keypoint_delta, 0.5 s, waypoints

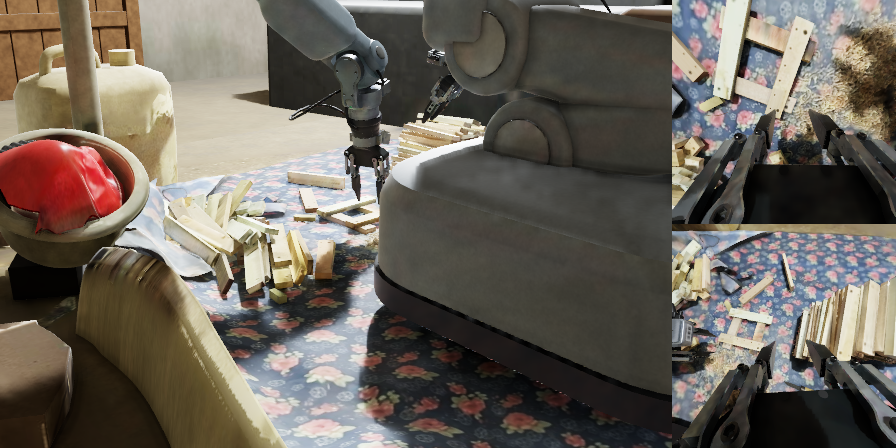R 217 295 1547, -44 85 29, 54 0 84, 45. L 73 435 1374, 8 98 16, 88 1 -47, 46. Camera 515, 0 34 94, 100 0 0

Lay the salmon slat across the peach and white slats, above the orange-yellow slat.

R500500500498500497502500504 L422494344496501521471502468
